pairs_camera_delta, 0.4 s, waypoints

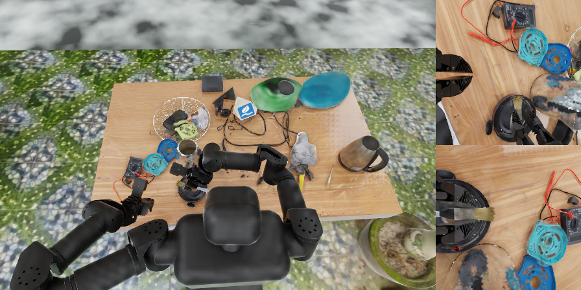R -163 203 1241, -40 35 85, 26 -85 47, 23. L -317 267 1138, 12 7 99, 96 25 -13, 4. Camera 1253, 1 -48 -88

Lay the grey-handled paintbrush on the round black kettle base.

R: position x=-10 y=+7 z=+23 rotation rx=-0.1 ry=+0.7 rz=+0.2 grip=-23 | L: position x=+0 y=+0 z=+0 rotation rx=+0.0 ry=+0.1 rz=+0.0 grip=-1
